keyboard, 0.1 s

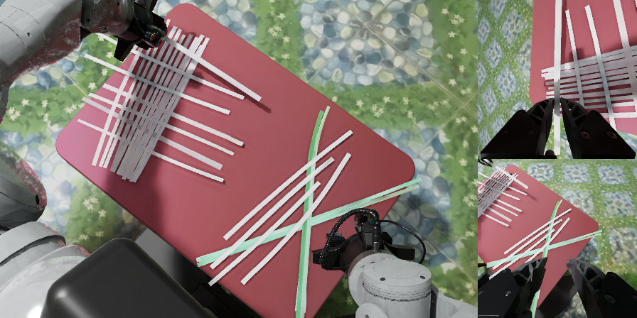R 182 867 107, -1 89 46, 100 0 3, 37. L -161 970 533, 36 91 23, -52 39 -76, 9. Camera 1040, 0 96 27, 100 0 0

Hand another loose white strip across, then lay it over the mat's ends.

R> d10 r3 s9 i2 e2 z2 L> a12 f4 w8 i1 q2 l1 x9
